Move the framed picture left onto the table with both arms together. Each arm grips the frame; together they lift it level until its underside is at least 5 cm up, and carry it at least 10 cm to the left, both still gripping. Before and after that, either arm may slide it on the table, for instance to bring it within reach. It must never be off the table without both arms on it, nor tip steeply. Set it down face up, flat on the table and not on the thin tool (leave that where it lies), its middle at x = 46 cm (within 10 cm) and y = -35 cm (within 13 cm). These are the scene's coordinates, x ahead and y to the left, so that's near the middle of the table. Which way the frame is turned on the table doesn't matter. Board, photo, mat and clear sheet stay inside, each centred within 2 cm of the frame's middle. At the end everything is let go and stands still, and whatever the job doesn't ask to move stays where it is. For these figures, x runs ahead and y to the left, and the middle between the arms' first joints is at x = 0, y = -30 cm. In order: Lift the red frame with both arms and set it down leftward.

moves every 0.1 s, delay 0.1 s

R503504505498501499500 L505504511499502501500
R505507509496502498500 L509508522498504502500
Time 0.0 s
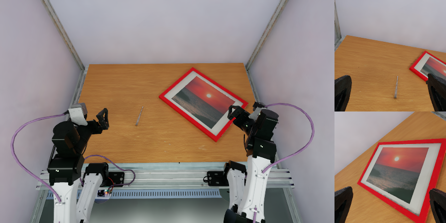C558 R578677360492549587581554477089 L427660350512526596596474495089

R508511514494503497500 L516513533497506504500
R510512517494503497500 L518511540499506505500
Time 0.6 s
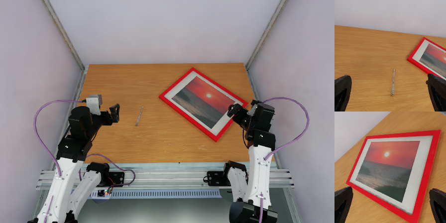C558 R581685364495560580580550468089 L436671363521539590597477488088

R510501519499504494500 L524498535506506505500
R509498517500503495500 L519498531505505504500
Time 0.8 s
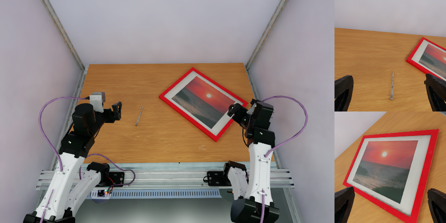C558 R582687366497562578581548465085 L439671367523539589596479485084

R510497518501503495500 L519499530505504504500
R511495519501504495500 L522497530505505504500
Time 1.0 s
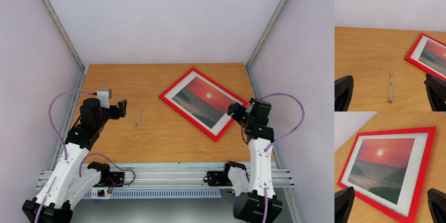C558 R583689367498565576581546463085 L442674371524542587596480483084

R511495521501504494500 L528495533506507504500
R509493519502503495500 L523494529506506503500
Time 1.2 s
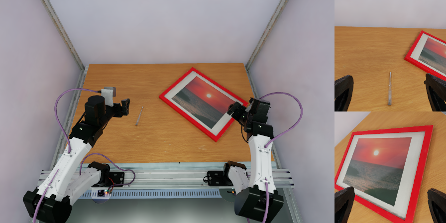C558 R584692369500568573581543459085 L446678376526544586596482480084

R510490520503503494495 L523489530507505502500
R511487521504503494495 L525481530509506502500
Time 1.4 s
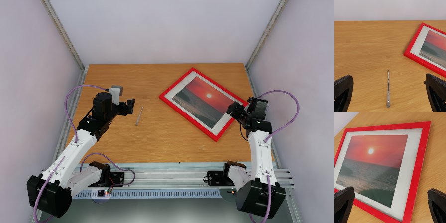C558 R585696371502571570581540457084 L450683380528549582596484477084

R512489524502504494500 L531481535509507502500
R510489522503503495500 L526481531509506502500
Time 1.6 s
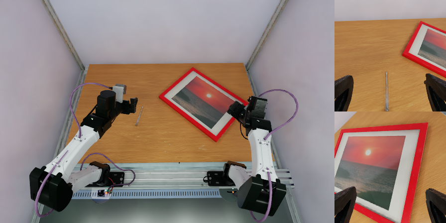C558 R587697372504573568581538455081 L453685383530550581596485474084

R510489522503503495500 L526483531509506501494
R511490521503503494500 L527483532509506501494
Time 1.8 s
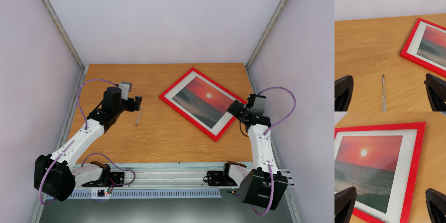C558 R588699374506575566581535453081 L457688387531552579595487472083

R512492524502504494500 L532484537508508501500
R510490522502503494500 L527484531508507501500
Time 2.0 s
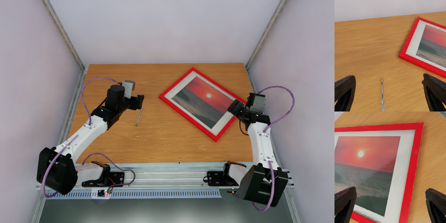C558 R589701376508576564581533451081 L461689391532553578594488469079

R511490522502503494500 L528485531508507501500
R511490522502503494500 L530485531508508501500
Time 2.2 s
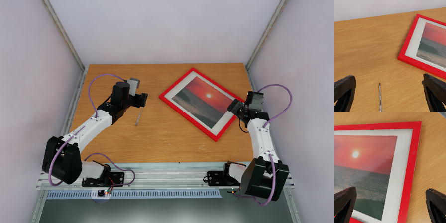C558 R590703377510578561580530449081 L464692395533555577594490467079

R513493524502504494500 L535488536507510501500
R510492521502503495500 L530487530506508500500
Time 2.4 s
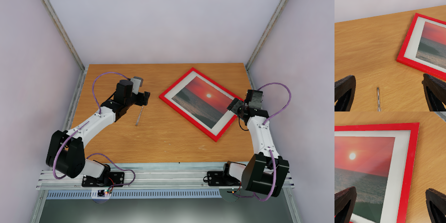C558 R592704379512580559580528447081 L468693399534556576593491465079

R511493521502503495494 L529490529506509500500
R511492522502503494494 L530490530506509501500
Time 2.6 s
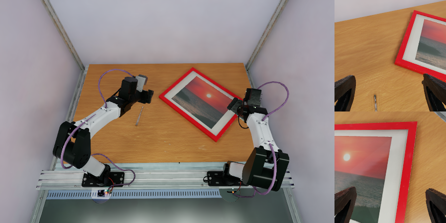C558 R593707380513581557580525445080 L471696403535558574592492462079

R513495525501504494500 L535492535505511501500
R511494522502503495500 L530491529505509500500
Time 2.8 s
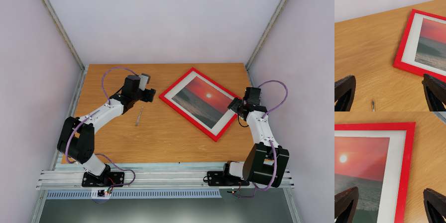C558 R594708382515582555580523444076 L475698407537559572591493459079

R511495521502503495500 L529494528505510500494
R512495521501504494500 L529496527504510501494
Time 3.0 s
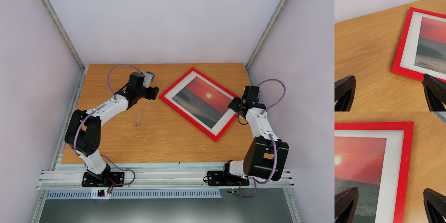C558 R595711384517584552579520442076 L478701412538560570590494456078

R514497523500504494500 L533498534504511501500
R512495522501504494500 L528497526503509501500
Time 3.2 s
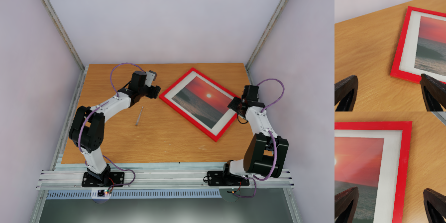C558 R597712385518585549579517441076 L482703416540560569588495453073

R511497520501504494500 L526502523502510502500
R512498519501504494500 L525505522501510502500
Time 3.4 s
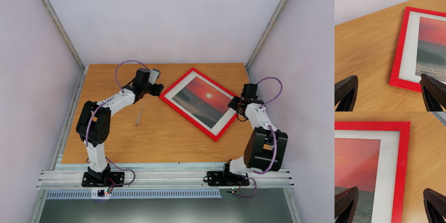C558 R598715386520586546578514439076 L485706420542561567587496450073

R513501521500504494500 L529508529501511503500
R511498520501504495500 L525507522500509502500
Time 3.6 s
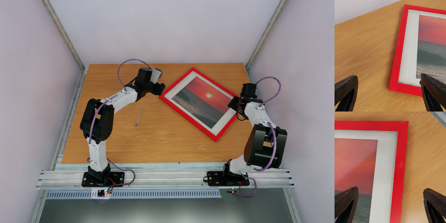C558 R599717387522587544578511438076 L488708424543562566585497447073

R511499519501504495500 L523512518499510503500
R512499518501504494500 L523513517499510503500
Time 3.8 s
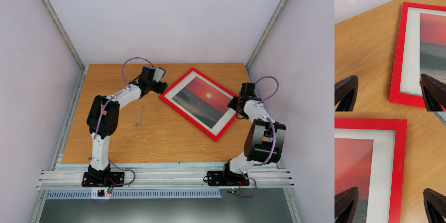C558 R600720388523588541577509437076 L491712428544564563583498445073

R513503519500505494500 L526515523500511503500
R511501517501504494500 L522511517500510502500
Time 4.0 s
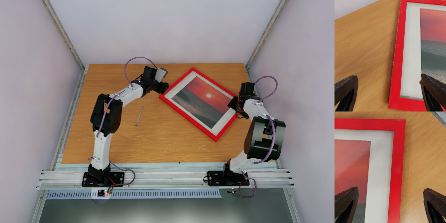C558 R602722389525589539577506436076 L494716431544566561582498442073

R511502516501504494500 L519518511499510502500
R512502515501504494500 L518521508499511503500
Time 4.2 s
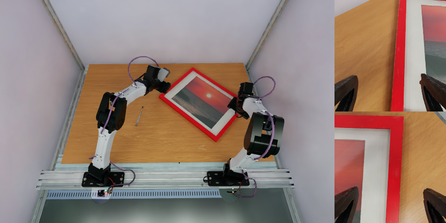C558 R603725390527590535576503435076 L496721434545567558580499440073

R511499515501504495500 L518512509501509501500
R508505513502503496500 L514513506501507501500
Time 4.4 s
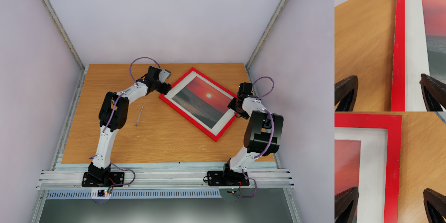C558 R604727390528590533575501434076 L498725435546569556578499437073

R506507511503503496500 L509513500500505500500
R504509509503502497500 L508508499501505499500
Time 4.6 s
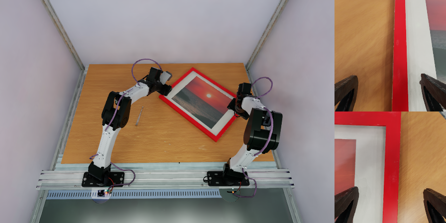C558 R604729391529590532575499434076 L498730436546571554577500436073

R503514505502502498500 L507508499501504499500
R501517500 L507509499501504499500
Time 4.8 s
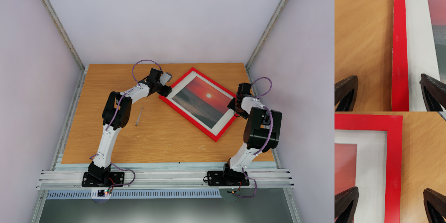C558 R605730392530589533575500433076 L498732435546572553576499435073

R500517498500501499500 L506511498501503499500
R500515497499501499500 L505515497501503499500
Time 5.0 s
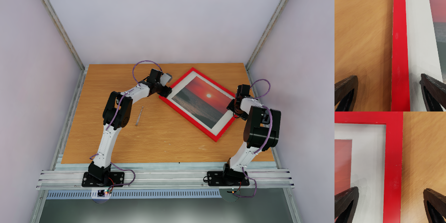C558 R605733391530590532575499433076 L498734435546572552576499435073

R499513497 L504517495500503500500
R498517493497501500500 L502523492498503501500
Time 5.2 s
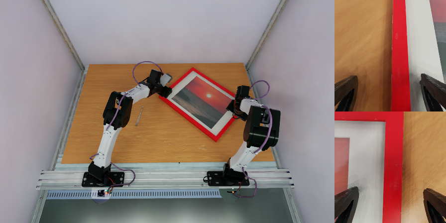C558 R605734392530589533574500433076 L499734436547571553576499435073

R497520489495501500500 L500527490496502502500
R496522485493501500500 L498530488495502503500
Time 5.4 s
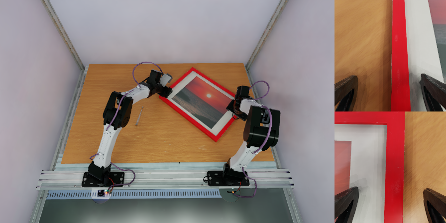C558 R605734393530589535574501433076 L499734436548569554575500434073

R495524483491500501500 L497533487493502504500
R495526481490500501500 L496536485492502504500
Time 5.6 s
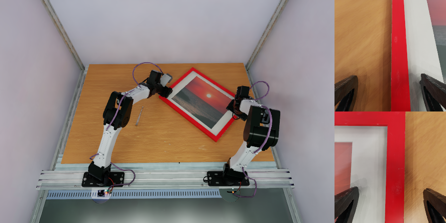C558 R605734393530588536574502433075 L499734436548569555575500434073

R494528479489500501500 L495538484491502505500
R494529478489500502500 L494541483491501505500
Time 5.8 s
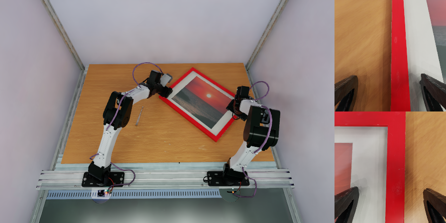C558 R605734393531588536574502433075 L500734437549568555575500434073

R493531476488500502500 L494544482490501506500
R493531475487500502500 L493544482490501506500
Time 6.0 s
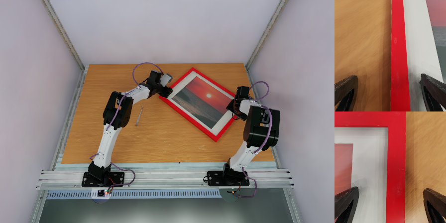C558 R605735393531588537574502433075 L500734437549568555575500434073

R493531475487500502500 L493544481489501506500
R493531475487500502500 L493543481489501506500
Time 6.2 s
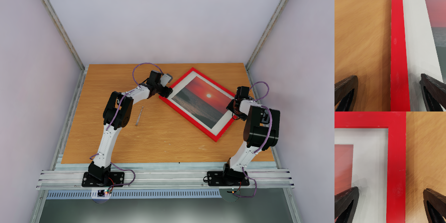C558 R605735394531588537574503433075 L500734437549567555575500434073

R493531475486499502500 L492543481489501507500
R493531474486499502500 L492543481489501507500
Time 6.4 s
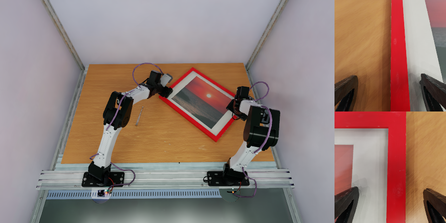C558 R605735394531587537574503432075 L500734437549567555575500434073

R493531474486499502500 L492543481489501507500
R493530474486499502500 L492543481489501507500
R493530474486499502500 L492543481489501507500
R493530474486499502500 L494543479489501507500
R493531474486499502500 L497543477489501507500
R493530474486499502500 L499544475489501507500
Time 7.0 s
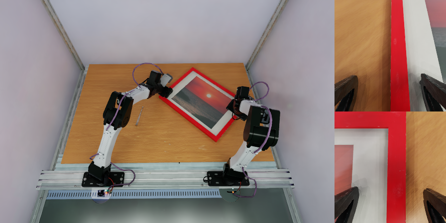C558 R605735394531587537574503432075 L500734437550567556575500434073

R493530474486499502500 L501543473489501507500
R493531474486499502500 L500543473488501507500
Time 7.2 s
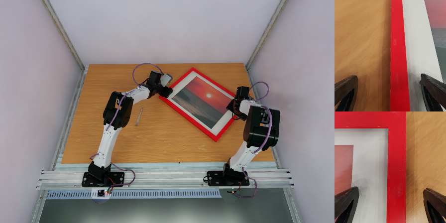C558 R605735394531587537574503432075 L500734437550566556575500434073

R493531474486499502460 L499544472488501507460
R493531474486499502460 L498543472487501508460
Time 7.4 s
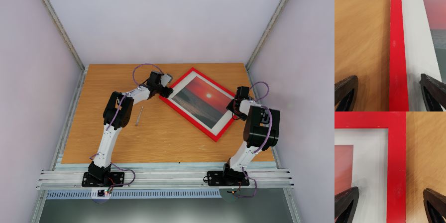C558 R605735394531587538574504433069 L501734437551565556575499433067

R495530473486500501460 L495543475487501509460
R494528468484499502461 L487544479487499509465
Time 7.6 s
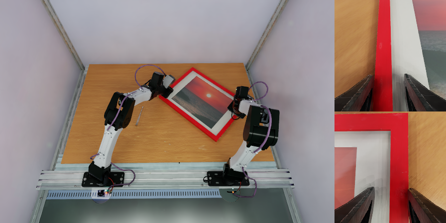C558 R605734395532586539573503432036 L504734435552565556574499432033

R493528468484498503467 L487544478487500509470
R488529472485497505481 L490543476486501508480
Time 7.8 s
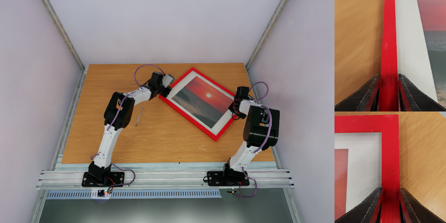C558 R607734394535586537572501431021 L503734436551565557574501433021

R488528472485497505480 L489544476486500508480
R488528472485497505480 L489544476486500508480
R489528473486497505490 L489544476486500508490
R488528473486497505490 L489544476486500508490
R488528473486497505490 L490544476486500508490
R488528472485497505490 L490544476486500508490
R488528472485497505490 L490544476486500508490
R488528472486497505490 L490544475486501508490
R489528473486497505490 L490544475486501508490
R488528473486497505490 L490544475486501508490
R491520479489498504490 L492532482489500506490
R494511485493499503490 L494520488493500504490
R497503491496499501490 L497508494497500502490
R499495497500500500490 L499496500500500500490
R498481497501500500490 L498474500502500499490
R496468497502500500490 L497452500504500498490
R494453497 L495438499504500498490
